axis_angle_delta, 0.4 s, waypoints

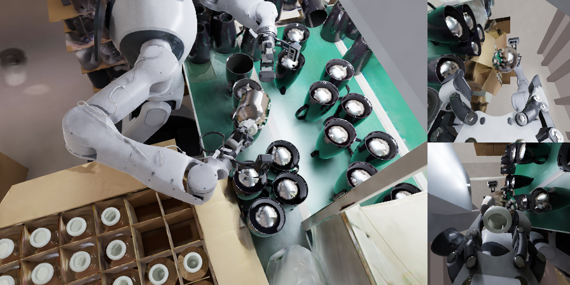R 274 -413 410, 65 75 -15, -9 -12 -99, 60. L 379 -180 389, -8 -99 -11, -10 -10 99, 120. Camera 129 -823 1147, 4 45 -89, 100 -8 0

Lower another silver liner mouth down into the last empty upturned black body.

right position: 3.0 1.9 -0.2; rotation: 0.74 -0.55 0.40 5.8; gripper: 1.9
left position: 0.2 -1.3 0.8; rotation: -0.69 0.63 0.36 6.2; gripper: 12.1
